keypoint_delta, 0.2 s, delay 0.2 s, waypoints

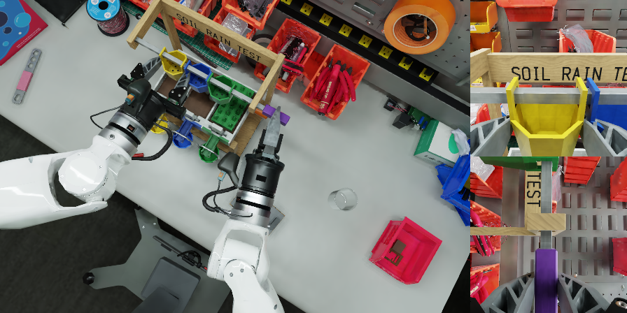R 88 631 191, 26 0 97, 0 -100 0, 18. L -123 662 311, 48 21 85, 87 1 -49, 49. Camera 921, 0 98 18, 100 0 0

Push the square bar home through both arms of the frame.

R488500506499482500499518500 L499500501489499505514500492
